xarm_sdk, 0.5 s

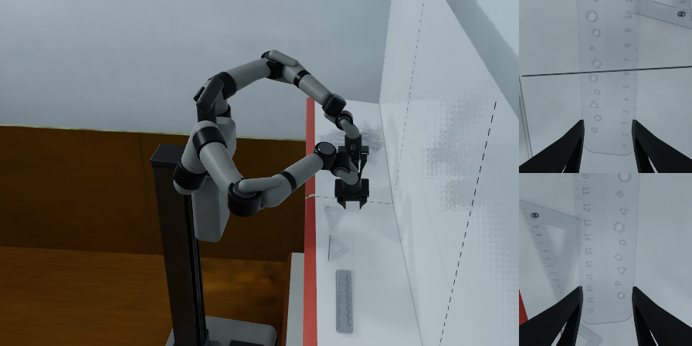R 508 -71 79, 10 24 -96, 99 4 12, 43. L 501 109 76, 11 -25 -96, -99 -4 -10, 43. Base. Camera 488 -1516 1170, -16 81 -56, 98 19 0
right.set_servo_cartesian([508.4, -71.5, 79.2, 173.1, -13.7, 94.0])
right.set_gripper_position(402)
left.set_servo_cartesian([501.3, 109.2, 76.1, -174.2, -14.8, -89.2])
left.set_gripper_position(404)
base.move(0.0, 0.0, 0.0)

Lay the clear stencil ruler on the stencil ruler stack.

right.set_servo_cartesian([511.2, -140.8, 79.4, 172.8, -13.4, 94.3])
right.set_gripper_position(353)
left.set_servo_cartesian([501.3, 37.0, 78.3, -174.2, -15.2, -89.7])
left.set_gripper_position(586)
